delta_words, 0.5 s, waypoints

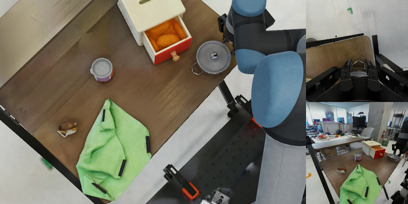R 225 1394 516, 0 100 0, 57 0 -82, 32. Camera 1438, 0 97 24, 100 0 0

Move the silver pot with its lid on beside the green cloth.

R left 104 up 20 near 97 tipaway 0 close 32
